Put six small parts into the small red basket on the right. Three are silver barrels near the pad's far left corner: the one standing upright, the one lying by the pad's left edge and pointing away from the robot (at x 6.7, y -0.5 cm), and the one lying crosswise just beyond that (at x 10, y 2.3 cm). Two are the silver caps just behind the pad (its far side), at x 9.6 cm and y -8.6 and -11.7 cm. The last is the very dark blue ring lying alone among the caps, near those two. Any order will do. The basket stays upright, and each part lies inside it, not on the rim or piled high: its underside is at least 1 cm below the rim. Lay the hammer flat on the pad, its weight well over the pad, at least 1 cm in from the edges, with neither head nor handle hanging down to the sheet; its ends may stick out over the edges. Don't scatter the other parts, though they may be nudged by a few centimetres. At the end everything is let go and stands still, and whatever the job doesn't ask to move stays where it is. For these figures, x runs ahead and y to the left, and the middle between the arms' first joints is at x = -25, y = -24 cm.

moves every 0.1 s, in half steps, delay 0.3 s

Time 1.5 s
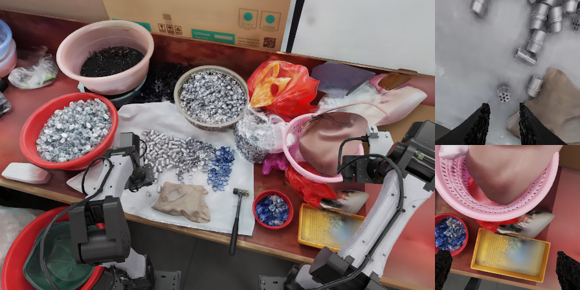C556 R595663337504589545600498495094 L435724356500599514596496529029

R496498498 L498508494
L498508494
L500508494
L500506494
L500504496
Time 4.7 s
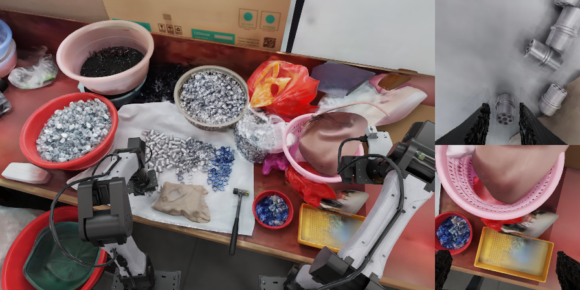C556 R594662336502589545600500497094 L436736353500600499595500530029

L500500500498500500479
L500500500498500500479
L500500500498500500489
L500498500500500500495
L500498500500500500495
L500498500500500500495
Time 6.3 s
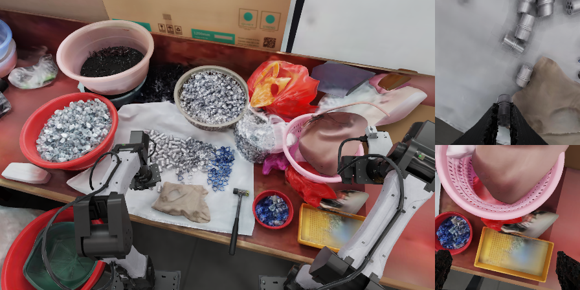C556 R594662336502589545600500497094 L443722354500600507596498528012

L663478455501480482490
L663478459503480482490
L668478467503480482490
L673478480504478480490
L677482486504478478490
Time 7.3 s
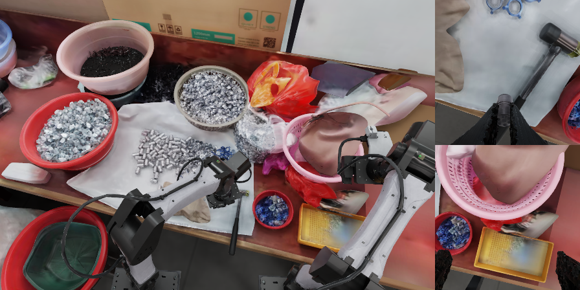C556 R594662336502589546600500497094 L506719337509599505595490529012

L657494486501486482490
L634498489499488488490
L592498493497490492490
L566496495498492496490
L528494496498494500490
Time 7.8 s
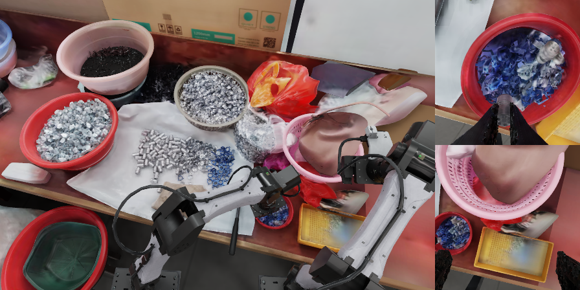C556 R594662336502589546600500497094 L545721331519598507592480533012

L510490497
L498488498
L498486500
L500486502
L502488502
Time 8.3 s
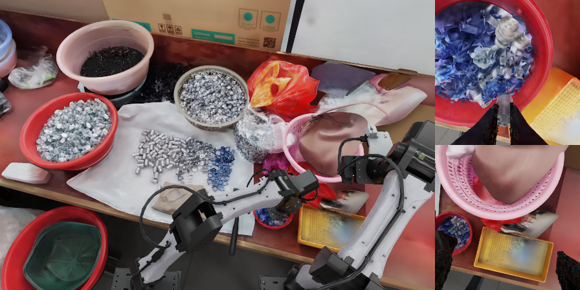C556 R594662336502589546600500497094 L556723330521598507590478537012

L500492502
hold
hold
hold
hold
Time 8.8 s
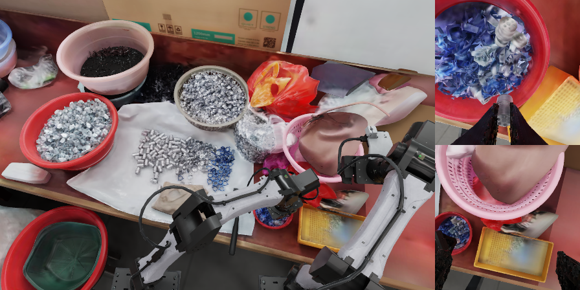C556 R594662336502589546600500497094 L556722330521598507590478537012

hold
L500516500498500504490
L496532498496500506490
L496538498495500508490
L494540496495500508490
L496534496497500508490
L496524498496500506490
L496516498498500504514
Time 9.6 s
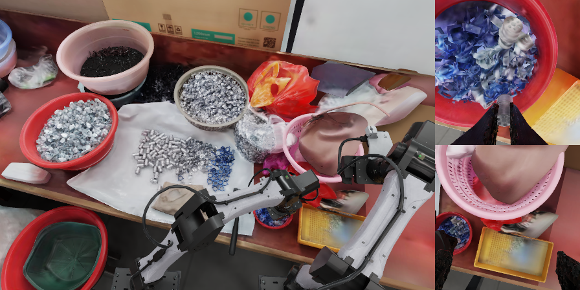C556 R594662336502589546600500497094 L555725330518598505591481537012

L498510498498500502510
L498506498498500502508
L498506498
L498506498
L498506498
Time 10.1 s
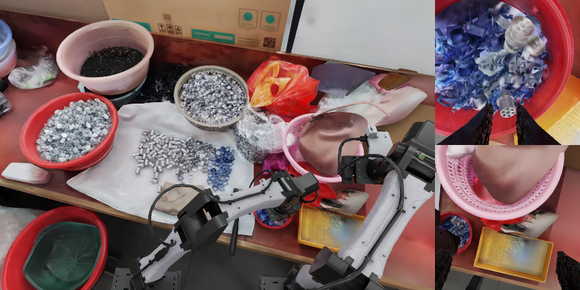C556 R594662336502589546600500497094 L555728330516599504591484538023

L498506498
L498506500
hold
hold
hold
hold
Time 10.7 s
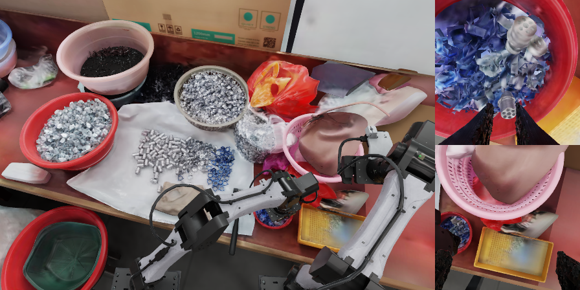C556 R594662336502589546600500497094 L555728329515599504591485538022

L500474500502500496500
L500450500503500492500
L479430508505504492500
L457412517507508491500
L408414531510516495511
L359428547512524501511
L328454556513530507512
L328470560515534507506
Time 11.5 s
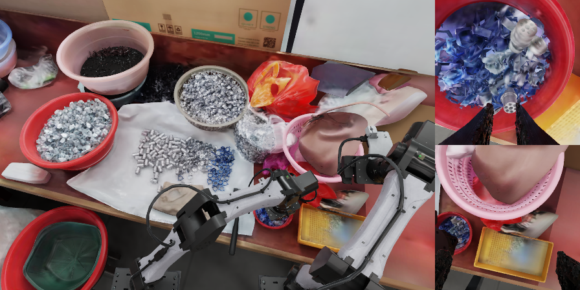C556 R594662336502589546600500497094 L552725330515599504592484536024

L336478559515540507500
L342478559519542507500
L344476563521544506500
L343476565523546506500
L341478567523546508500
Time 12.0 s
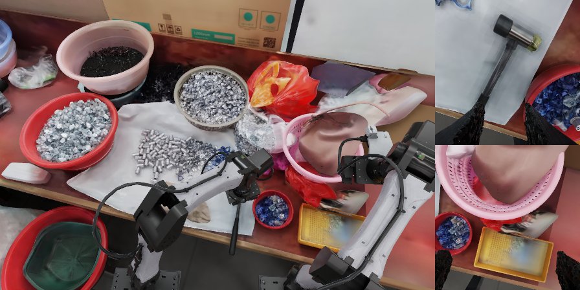C556 R594662336502589546600500497094 L518719340508600503596491526038

L339482565523548510500
L338484563523548512500
L340486563523550512500
L340484563523550514500
L338484563523550514500
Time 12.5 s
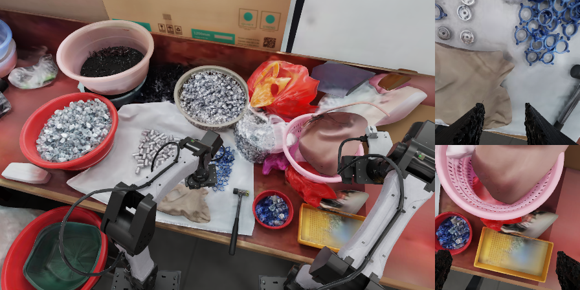C556 R594662336502589546600500497094 L488717351504600506599495511038

L340494563521542512500
L342504563519534511500
L390532551511526507500
L437560541502524504500
L483560533500522502500
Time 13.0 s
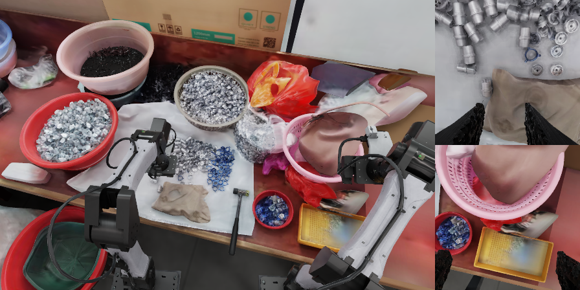C556 R594662336502589546600500497094 L451717363500599511600501493038

L500548528504518502500
L500522524508512501500
L500508520510508501500
L499506514510506499500
L501504514508506499500
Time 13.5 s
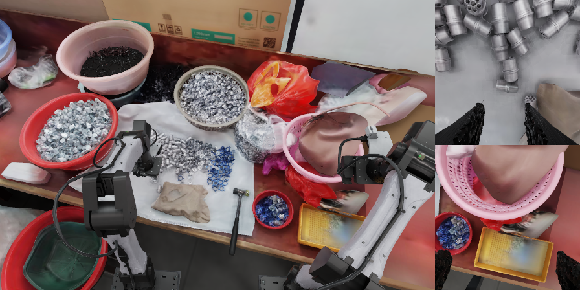C556 R594662336502589546600500497094 L439727367499600506599502485038

L501504512508504499500
L501504510508504499500
L501504508506504500500
L500504502
hold
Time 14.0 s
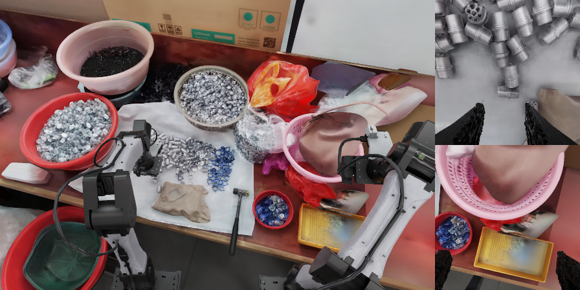C556 R594662336502589546600500497094 L439728368499600508599503483038

hold
hold
hold
hold
hold
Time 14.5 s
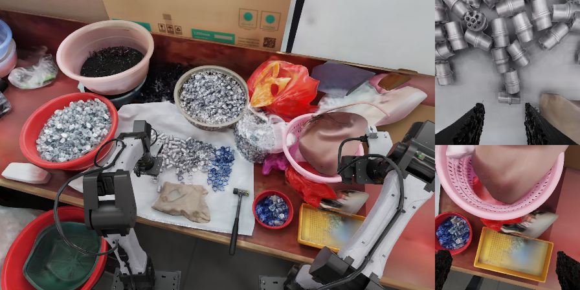C556 R594662336502589546600500497094 L439729369499600510598503482038

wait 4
L502512496496498500500
L501528492490498499500
L501542490486498499500
L499554488482496499500
L501558486480496500500
L499552488482496499500
L499538492488496499500
L498532494490496501500
L500524498494496500500
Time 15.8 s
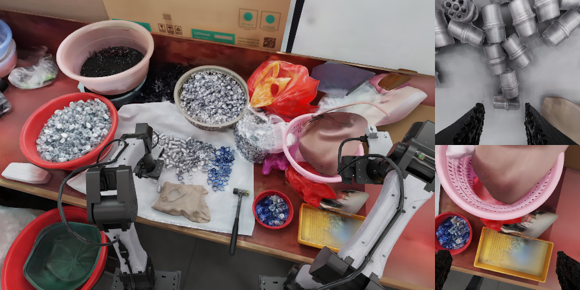C556 R594662336502589546600500497094 L439734367499600503598501481038

L500522498494496500500
L498520496494496500500
L498520496494496500500
L500520496494496500500
L500520496494496500500
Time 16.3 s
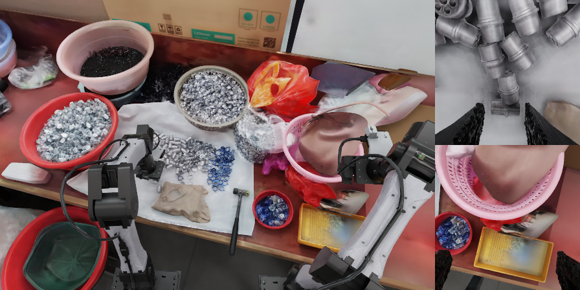C556 R594662336502589546600500497094 L439736367499600501598501481038

L500518496494496500500
L498512498
hold
hold
hold
hold
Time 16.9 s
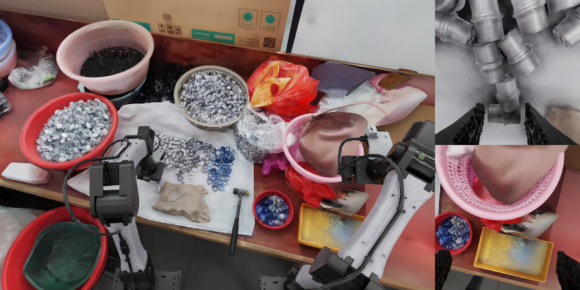C556 R594662336502589546600500497094 L439739366500600498598500483038

L498498502500500500478
L498498502500500500478
L500498502500500500488
L500498502500500500493
L500498502500500500493
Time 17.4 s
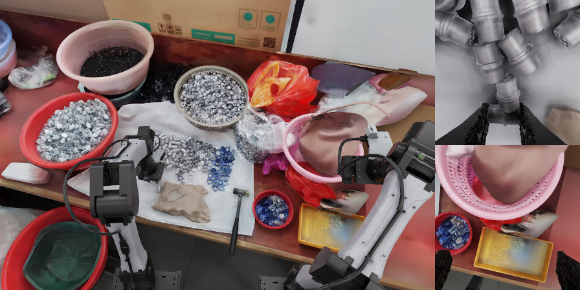C556 R594662336502589546600500497094 L439739366500600498599500483028

L498498502500500500493
L500480502504500502490
L500464502508500501490
L500434502512500501490
L498404502516500501490
L528374496516494499490
L559358489512486495490
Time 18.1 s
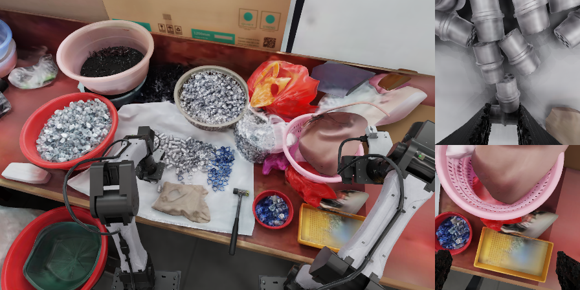C556 R594662336502589546600500497094 L439739366500600498599500483024

L608392473505480490490
L647434452499476486490
L664468439495472482490
L664480437495466482490
L656484437495462482490
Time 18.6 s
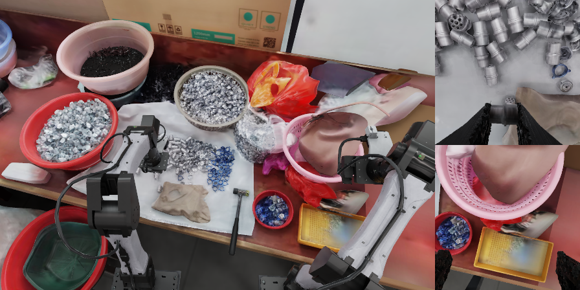C556 R594662336502589546600500497094 L449722368501600507599500488024

L654482442497460482490
L654480450499458482490
L657482457501458482490
L662482469500458480490
L667484479502458480490
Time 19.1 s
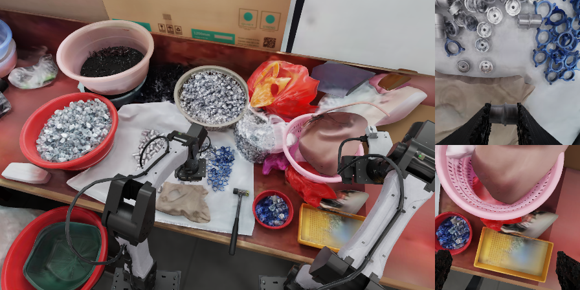C556 R594662336502589546600500497094 L483721358507600504600493500024

L669490481500458480490
L669492477500460480490
L665494477500460480490
L663496477501462482490
L639502481499470486490
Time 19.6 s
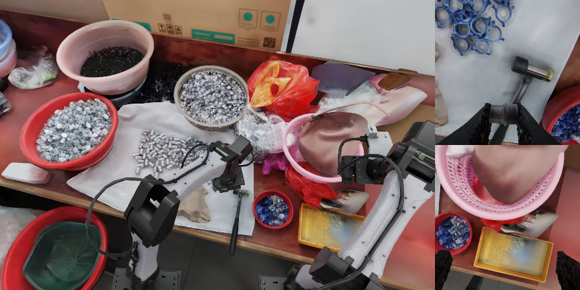C556 R594662336502589546600500497094 L515721349513599505597486519024

L619506485499476490490
L581508490500484496490
L558506495500488498490
L528500498500492502490
L506496498500494504490
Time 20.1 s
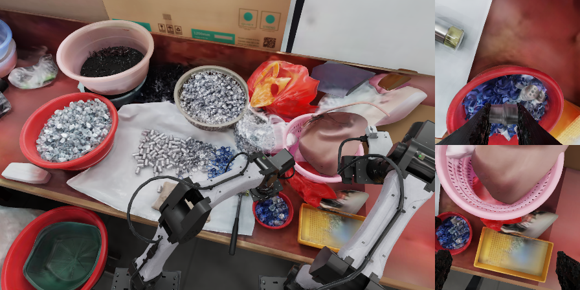C556 R594662336502589546600500497094 L545723344521598506592478533024

L496494496
L492494497
L494494496
L496494498
L496494498
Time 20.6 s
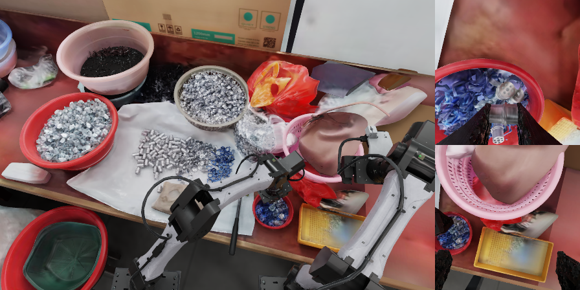C556 R594662336502589546600500497094 L551725344522597506590477537024

L498494500
hold
hold
hold
L498516500498500502490
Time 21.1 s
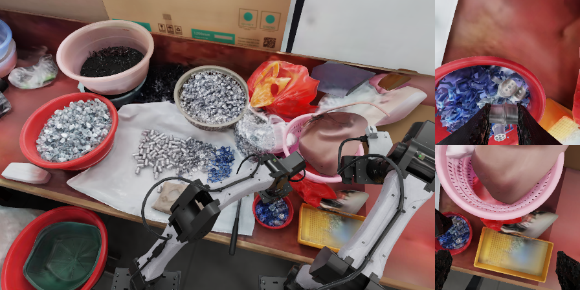C556 R594662336502589546600500497094 L550724343521598507590478538024

L496534498494500506490
L496540498494500506490
L496542496495500508490
L496530498494500506490
L496520498
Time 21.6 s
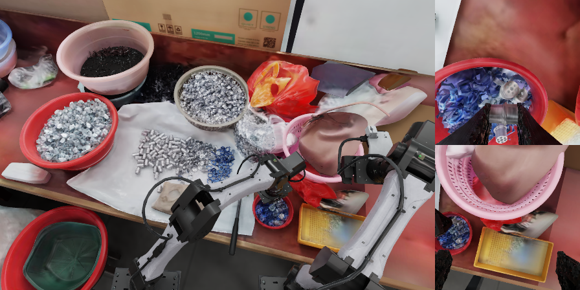C556 R594662336502589546600500497094 L550726343519598506590480538024

L498512498498500502514
L498508498498500500510
L498508498498500500507
L498508500
L498508498
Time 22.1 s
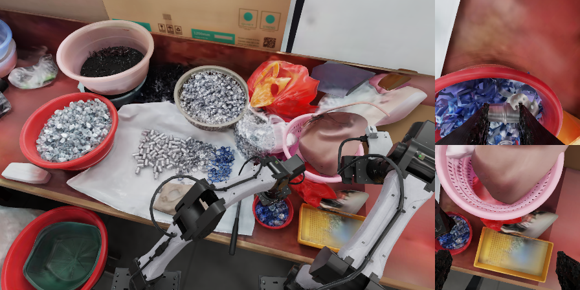C556 R594662336502589546600500497094 L550730343516599505591484538031

L498508498
L498508498
L498508498
L498508498
L498508498
L498508498
L498508498
L500506498
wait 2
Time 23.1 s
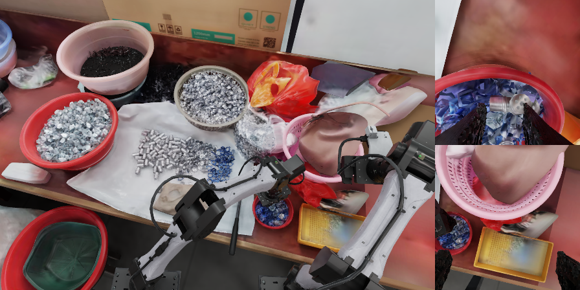C556 R594662336502589546600500497094 L549730343515599504591484538034

hold
L502476500502502496500
L502452500504502494500
L488424503505490492500
L475394508505480490500
L421394516505462492509
L367400523506448494509
L326422532506438498507
L327438548510432495500
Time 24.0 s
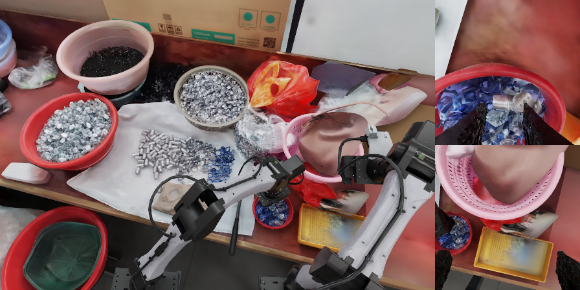C556 R594662336502589546600500497094 L548728342516599504590484542036

L336450551514432495500
L339458549516434495500
L339458549516434495500
L337456549518436497500
L335456549518436499500
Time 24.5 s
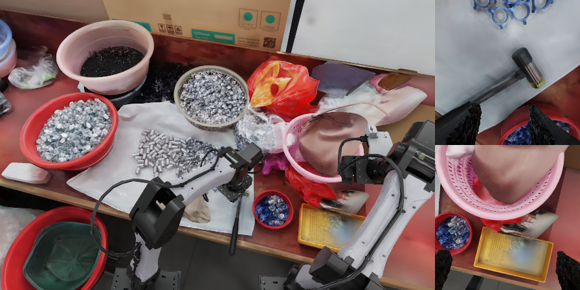C556 R594662336502589546600500497094 L517721346511599506570488570044

L333460545516438501500
L331464542516438501500
L329466540514438503500
L330476536514454503500
L334486535514472505500
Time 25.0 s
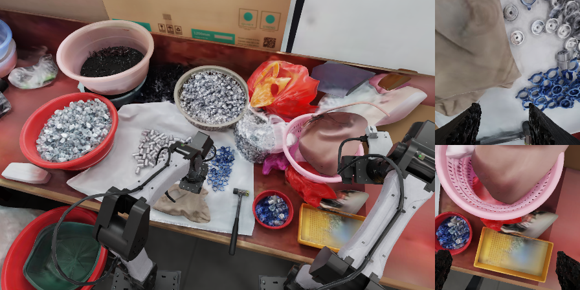C556 R594662336502589546600500497094 L483719353507599511534487593044

L381516523508490505500
L431536518502504504500
L477542514498512504500
L495544510494512502500
L499522508498510502500
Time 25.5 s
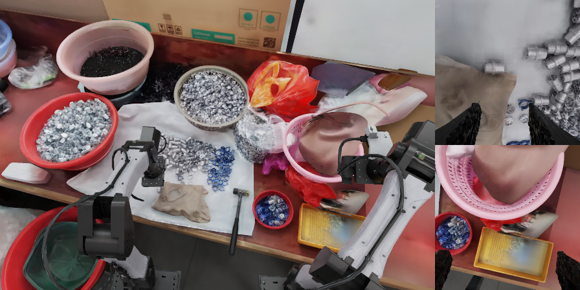C556 R594662336502589546600500497094 L447721359501599514498486599044

L499502508502508502500
L498492506504506502500
L498492506504506502500
L498492504504504502500
L498492504
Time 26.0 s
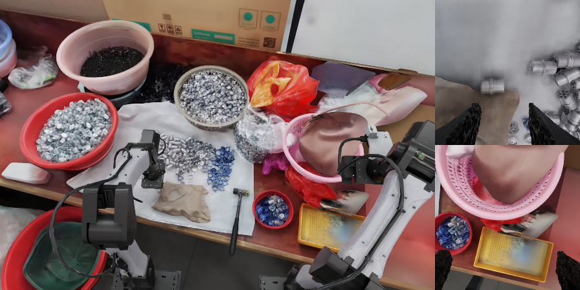C556 R594662336502589546600500497094 L446729360501600510503490599044

L498492502
L498492502
L498492502
L498492502
L498492502
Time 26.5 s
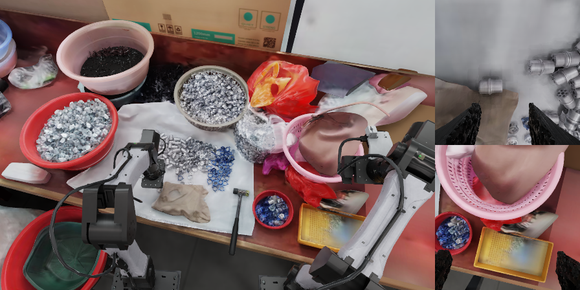C556 R594662336502589546600500497094 L446729360501599510504490599044

L498492502
L498492502
L498492502
L498492502
L498494502
L498496500
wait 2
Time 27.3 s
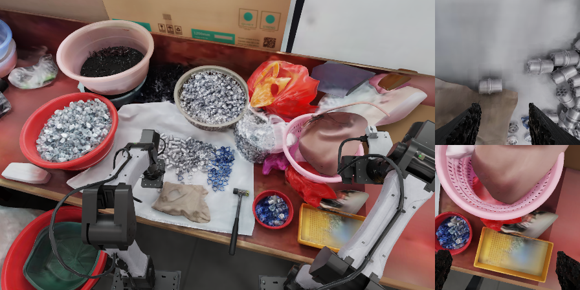C556 R594662336502589546600500497094 L446728360501599511505489599044

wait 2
L498516496494500500500
L497530490490500501500
L497544486484500499500
L497558482478500500500
L496566480476500500500
L496562480478500500500
L497548484484500499500
L495540486486500499500
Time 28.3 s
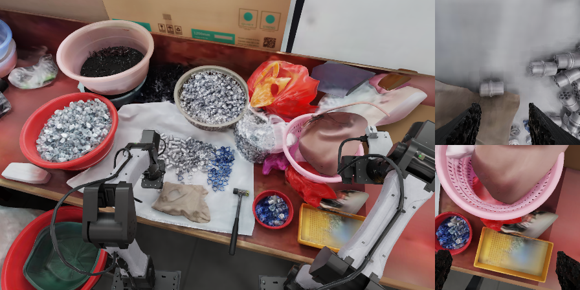C556 R594662336502589546600500497094 L446731360501600508505492600044

L497536486488500499500
L497534486488500499500
L499530486490500499500
L499530486488500499500
L499530486488500499500
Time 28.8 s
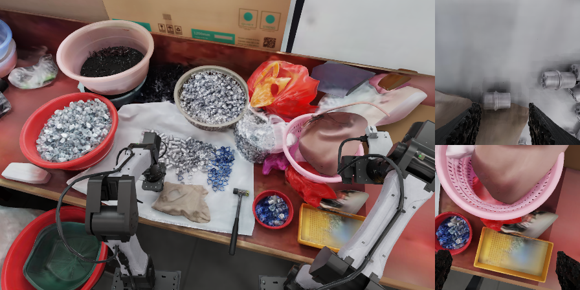C556 R594662336502589546600500497094 L445735359501600503505497600044

L499528486488500499500
L499524488490500499500
L499512492
L504508494
L506504494
L506504494
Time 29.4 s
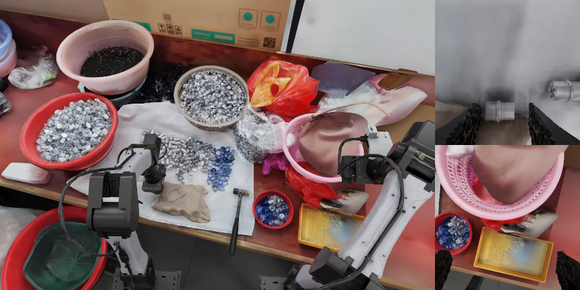C556 R594662336502589546600500497094 L444738358500600500504500600044

L506502494
L506502494
L506502494
L504502494
L502502494
L502502494
L502502496
L504502496
L502500496
L502500496
L502500496
L502500496
L502500496
L502500496
L502500496
L502500496500500500472
L502500496500500500472
L500498502502500500485
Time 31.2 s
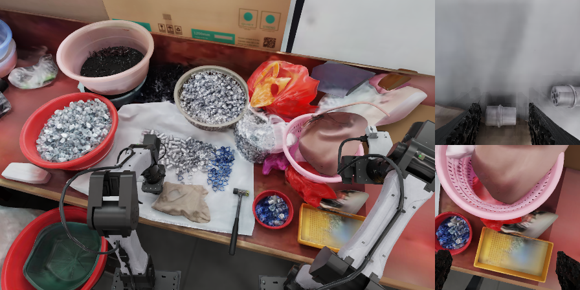C556 R594662336502589546600500497094 L444738358500600499504501600044

L500496506502500502493
L500496506502500502493
L500496504502500502493
L500478506506500502490
L500460506510500501490
L500426506516500501490
L500392506520502500490
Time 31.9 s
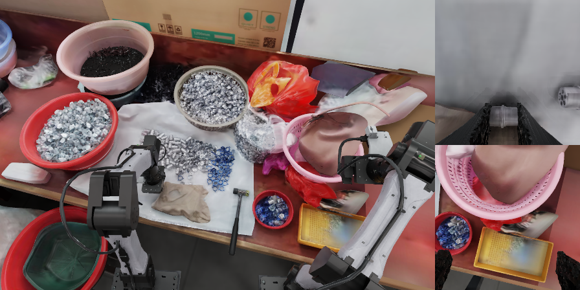C556 R594662336502589546600500497094 L444739357501600498504502600024

L542376501522516498490
L582374499522530498490
L628406496520542496490
L652438488518546495490
L659462483515542493490
